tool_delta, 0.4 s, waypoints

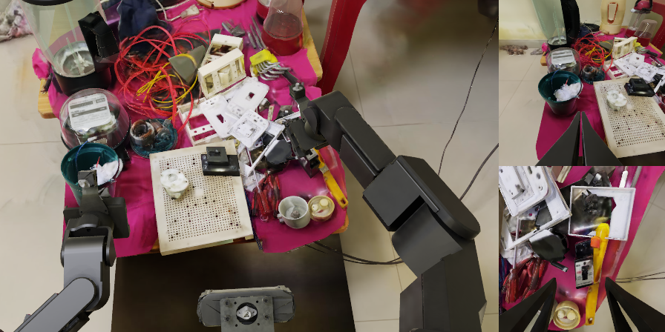R 128 1005 742, -12 97 23, 89 0 46, 61. L -261 892 549, -5 41 91, 100 0 6, 2. Camera 1094, 0 83 57, 100 0 0

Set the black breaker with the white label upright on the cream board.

R501502500499500500501 L500500500500500500501
